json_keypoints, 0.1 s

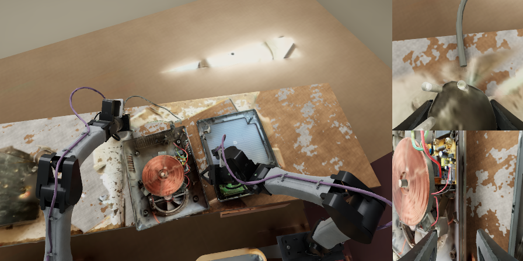R 274 -78 80, 30 65 -70, 13 -76 -64, 34. L 586 244 16, 59 -4 -80, -8 -100 -1, 48. Camera 5 -1 951, 46 -7 -88, -14 -99 0
{"right": {"points": [238.1, -155.6, 163.9, 270.4, -57.6, 96.9, 277.4, -98.4, 62.4]}, "left": {"points": [514.4, 249.3, 112.0, 582.9, 210.4, 15.4, 588.2, 278.3, 15.7]}}

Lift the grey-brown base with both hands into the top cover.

{"right": {"points": [239.8, -151.7, 157.0, 272.0, -53.8, 89.7, 279.0, -95.0, 55.1]}, "left": {"points": [511.0, 245.7, 121.8, 581.8, 230.9, 25.2, 582.8, 255.3, 25.4]}}
